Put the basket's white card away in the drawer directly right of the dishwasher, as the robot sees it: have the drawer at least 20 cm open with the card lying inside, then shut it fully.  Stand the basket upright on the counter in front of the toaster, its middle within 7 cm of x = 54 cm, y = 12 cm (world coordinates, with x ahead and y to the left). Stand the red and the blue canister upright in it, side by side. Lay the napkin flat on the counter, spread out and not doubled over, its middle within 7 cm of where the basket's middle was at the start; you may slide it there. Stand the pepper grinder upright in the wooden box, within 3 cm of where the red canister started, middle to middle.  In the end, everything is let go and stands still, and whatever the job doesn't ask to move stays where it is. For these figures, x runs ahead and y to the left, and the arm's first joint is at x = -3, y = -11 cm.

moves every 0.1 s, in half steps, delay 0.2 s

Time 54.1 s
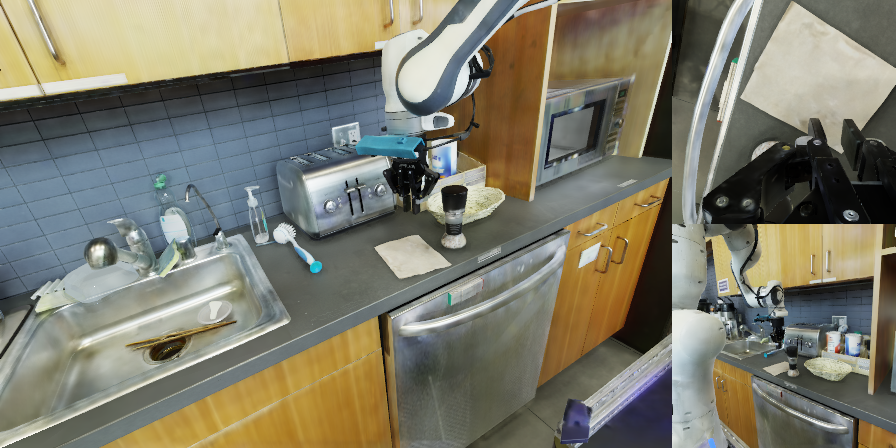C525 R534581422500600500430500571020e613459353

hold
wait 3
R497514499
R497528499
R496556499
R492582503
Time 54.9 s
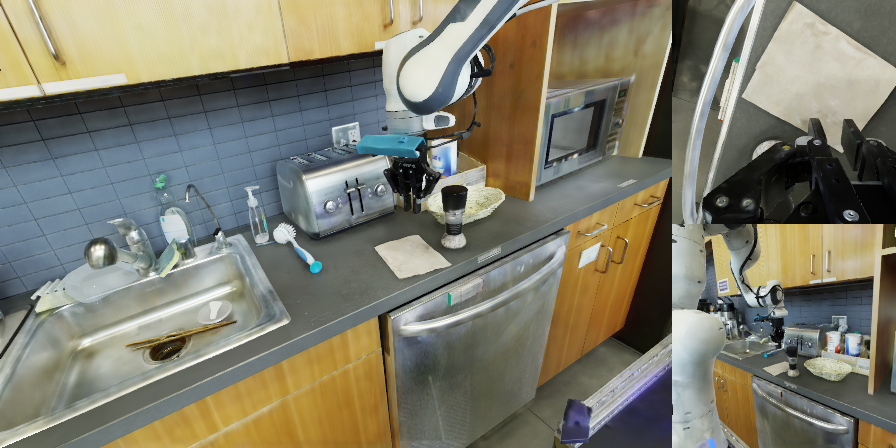C525 R535581421500600500430500571020e613459353

R491574503
R489584506
R488590509
R489590510
R491594510500506500500
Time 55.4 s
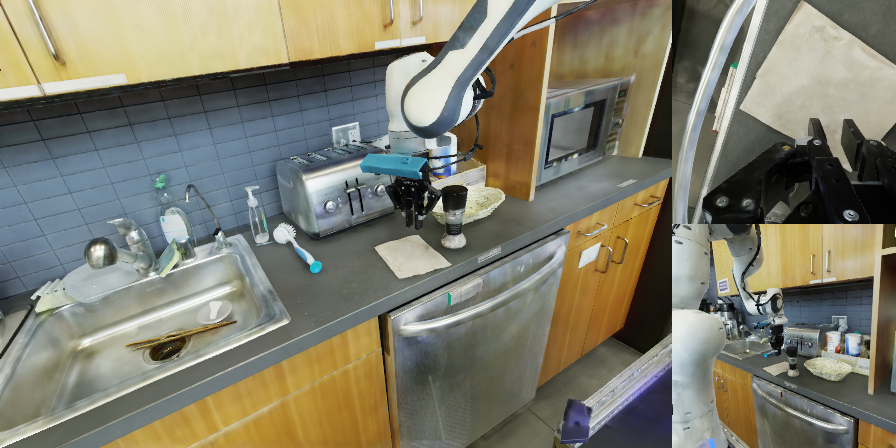C525 R535592420500600500428500570020e611461357

R491594510500506500500
R491578510500506500500
R493564509
R493548509
R491538510501506497500
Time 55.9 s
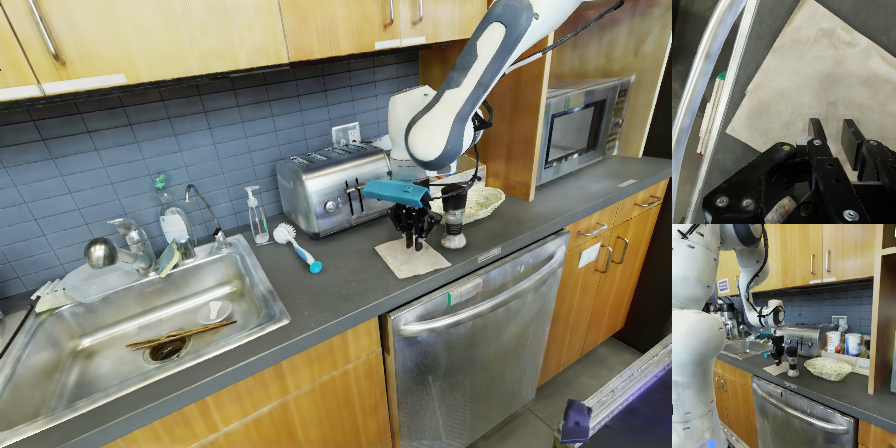C525 R534606420499600499428500570020e606465364

R491534510501506497500
R491532510501504497500
R489534510
R489536510
R489530510503504497500
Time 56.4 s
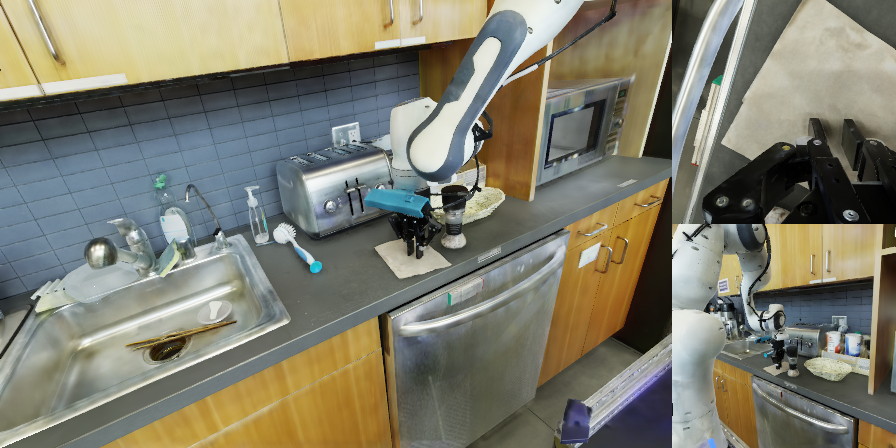C525 R535610420499600499428500570020e605467366

R489530510503506497500
R485530523
R480528533502504499500
R473528555502502499500
R467530572501500497500
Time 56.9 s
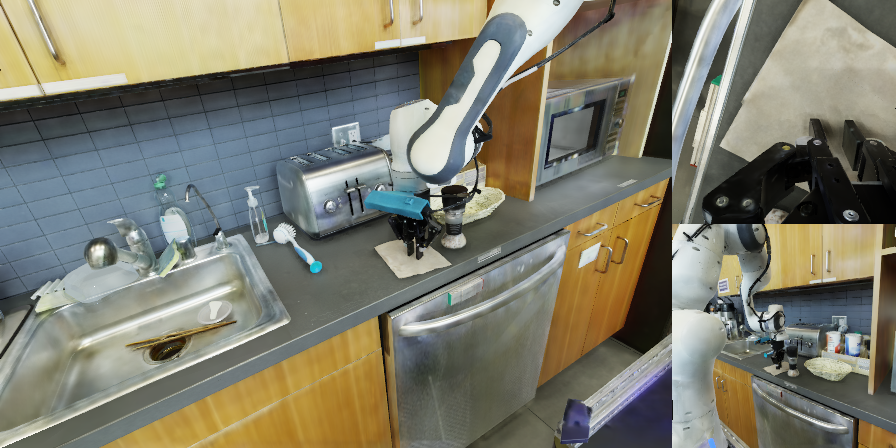C525 R535611420499600500428500570020e604468367

R463530584499496498500
R464530588499494496500
R464532588498494494500
R468532586498496494500
R474532567496496495500
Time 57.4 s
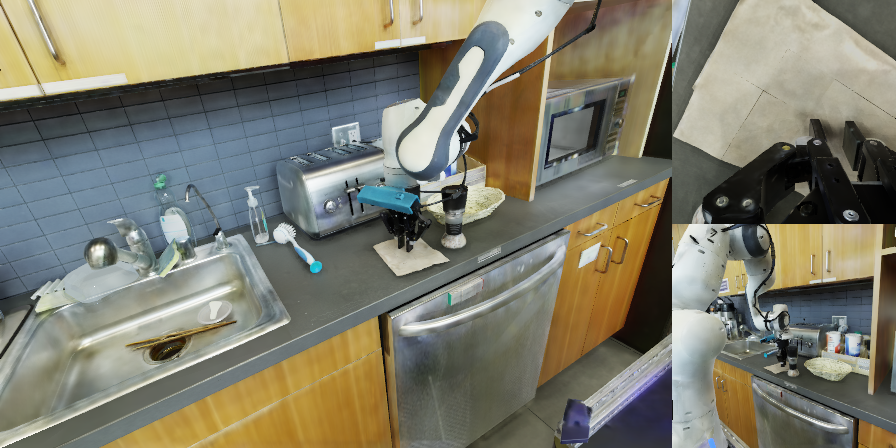C525 R530611430498600501428498569020e602471371

R478532561496496495500
R480532556496496495500
R481532554
R484532544
R487532539
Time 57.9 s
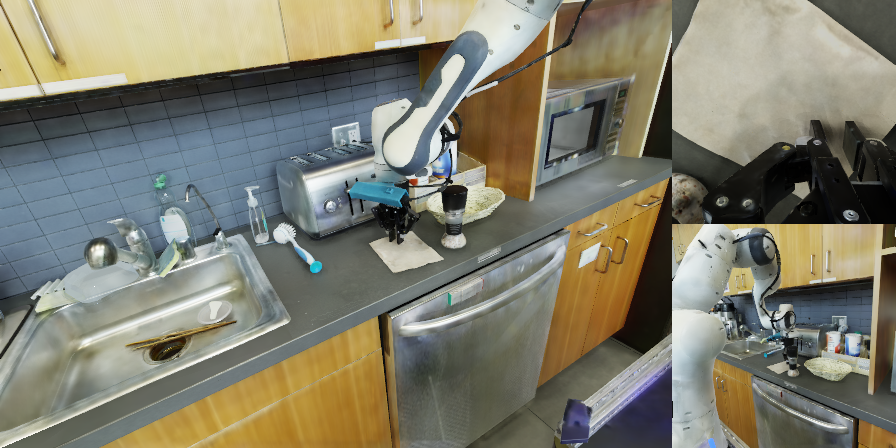C525 R526611440498600501426498567020e599476375

R487532535
R489532534
R491532529
R491532529
R489532529
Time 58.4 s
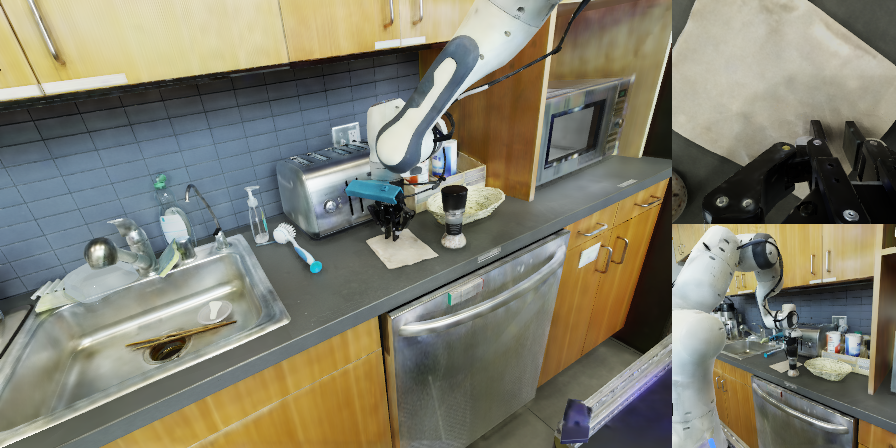C525 R524611444498600501425498566020e598479378

R490530531
R493532526
R495532521
R495532517
R497530516
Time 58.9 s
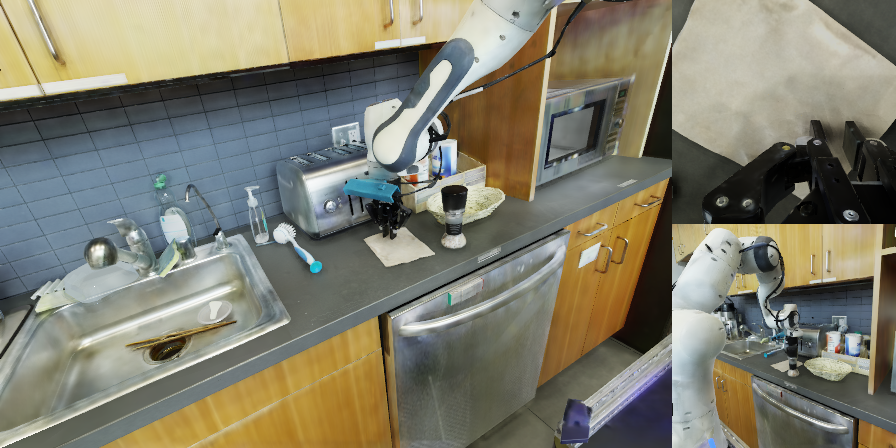C525 R523611447498600501425498566020e597480379

R498530513
R498530513
R498530513
R498530511
R498530511
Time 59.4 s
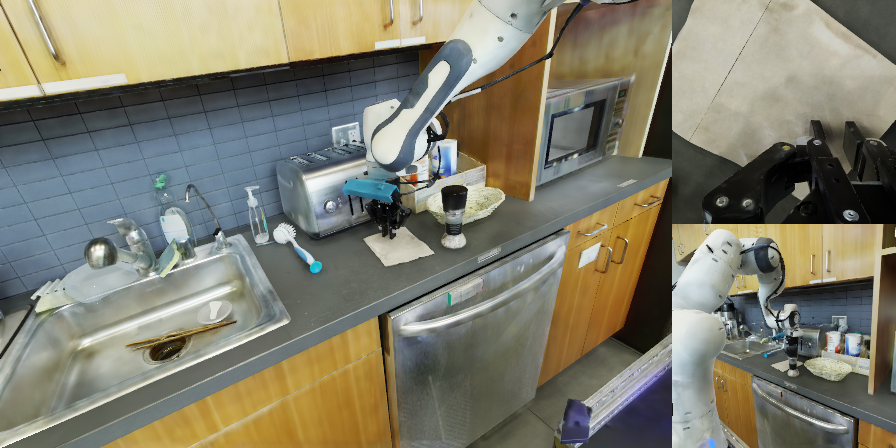C525 R523611447499600500425499566020e597481379

R498530511
R498530511
R499516509
R499500509
R500480506
R501460504
R507456489
R514456474499504498500
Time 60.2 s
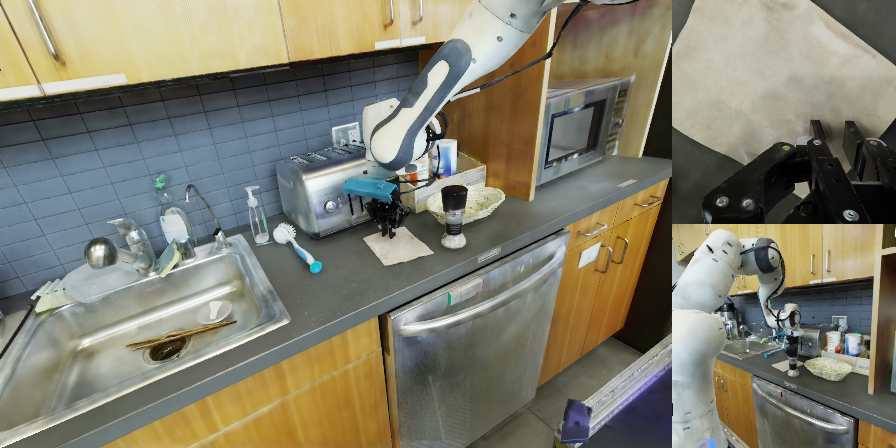C525 R522610448499600500425499566020e597481379

R523468447497508499500
R533482422497512499500
R535494415497514499500
R530498419500514500500
R522512439500512500500
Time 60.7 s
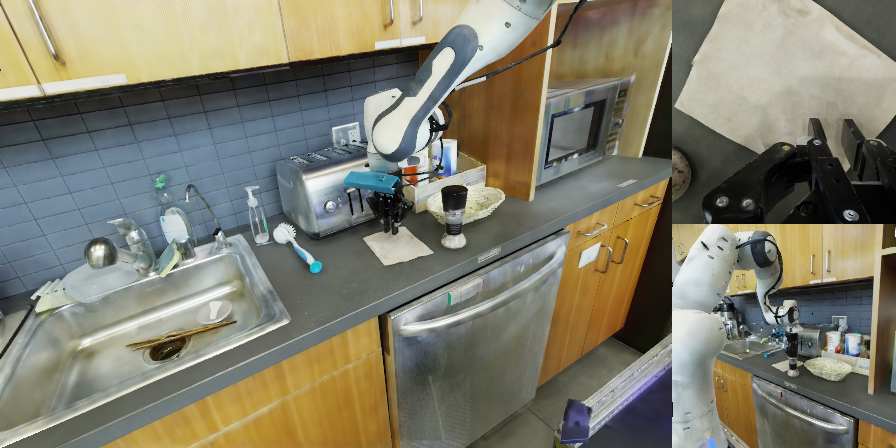C525 R525606444500600500426500567020e599477376

R516524458500510500500
R510528475500508500500
R505530485501508502500
R501528491503508501500
R498530494503508501500
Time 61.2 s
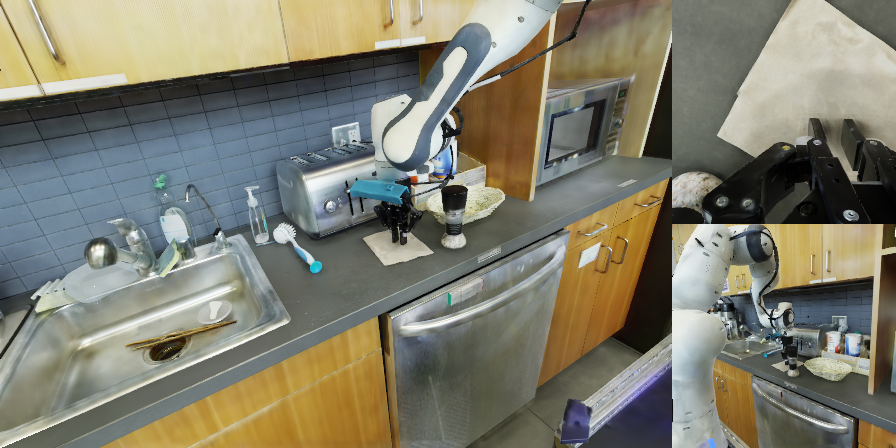C525 R528609436500600499428501569020e600474373

R496532495502506499500
R496534495500506500500
R496534495500506500500
R496534495500506500500
R496534495500506500500
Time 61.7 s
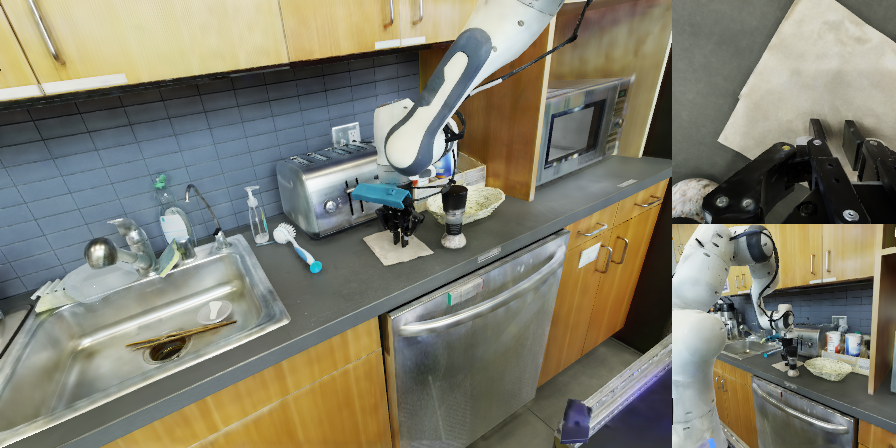C525 R529611436500600500428500569020e599474373

R496534495500506500500
R492534503
R490534512
R487534522500504500500
R486534531
R483534540500502500500
R482534545
R483534547499498498500
R485534546
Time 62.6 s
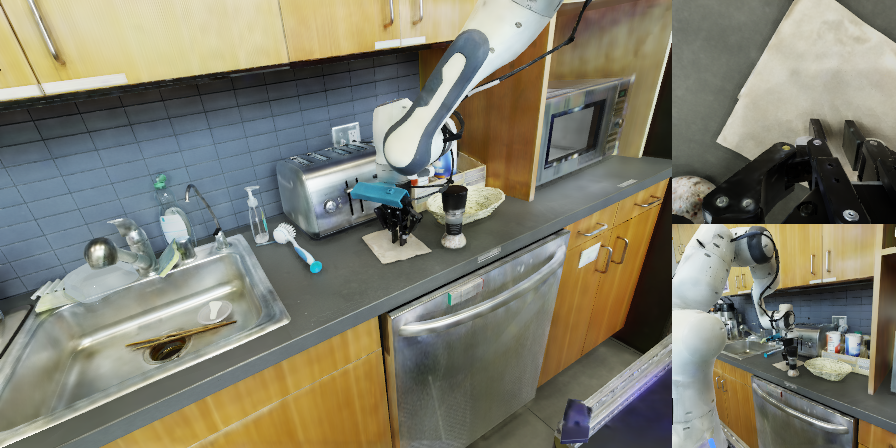C525 R528611438499600500428499570020e599475374

R488534538
R490534536
R491534533497498499500
R491534533
R493534528
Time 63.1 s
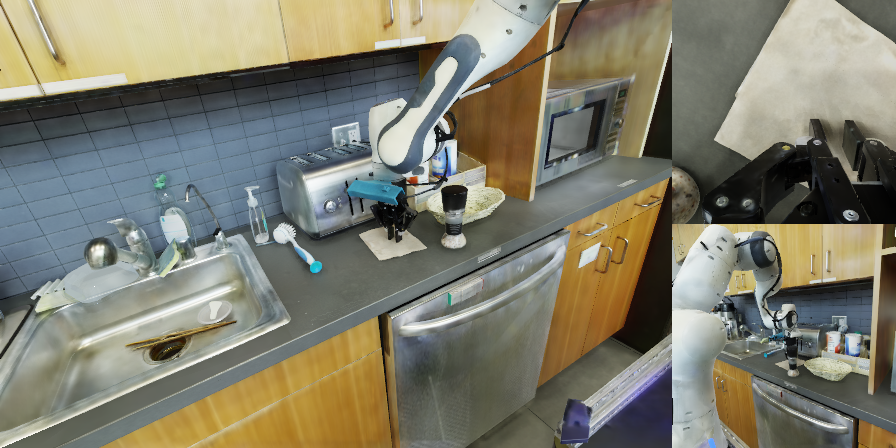C525 R526611443499600501427499569020e598478376

R494534530
R494534530
R495534532497500499500
R495534527
R497534522
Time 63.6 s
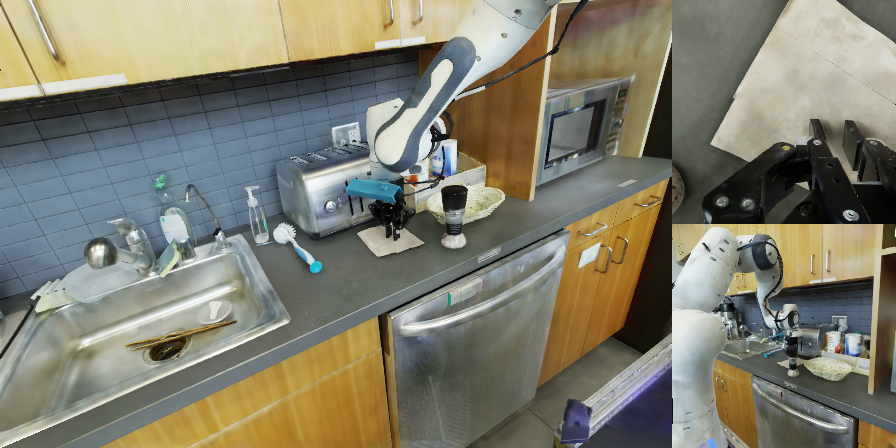C525 R525611446499600501426499568020e597479378

R498534518
R499534515
R499534515
R499534515
R499534515
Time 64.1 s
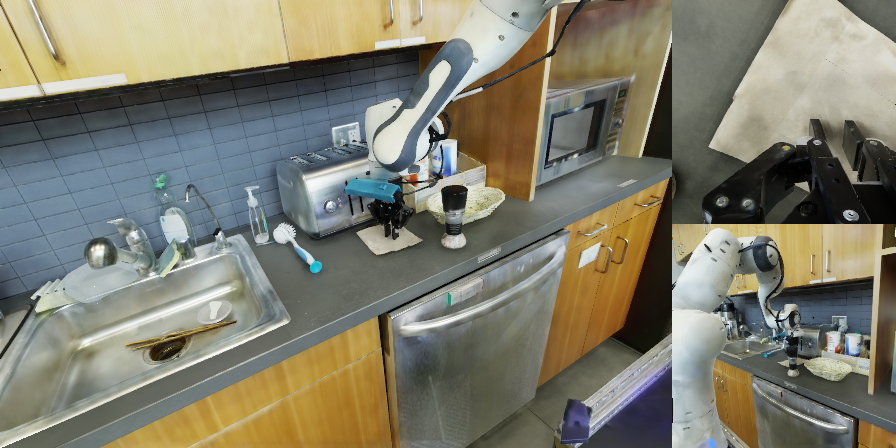C525 R524611448500600501426499567020e597480378

R499534515
R499534515
R513534519
R526534525
R543532529
R557534534
R571534536
R579534535
R581534528
R580534522
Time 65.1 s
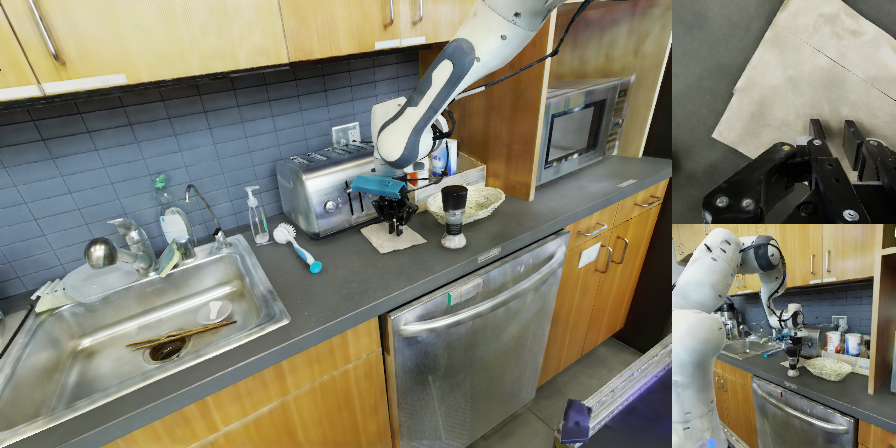C525 R529611452499600501426499567020e598480380

R573532514
R567532509
R562532505
R558532502
R550518497
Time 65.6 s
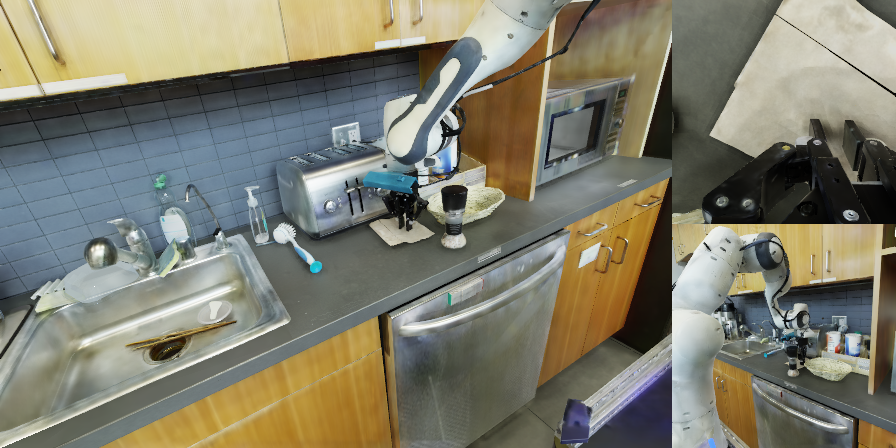C525 R536611457498600501426498567020e601480381

R542506493
R536474487
R525444482
R518420479495490491522
R512402474494480483522
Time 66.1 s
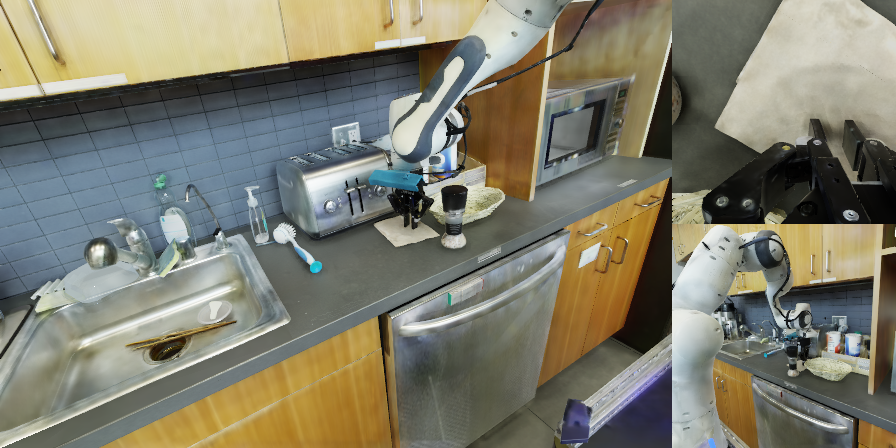C525 R540610459499600501426499567020e603479381

R511416477492468477519
R506438483492460471509
R505460490493456469500
R506474493492456467500
R504480501492454467500
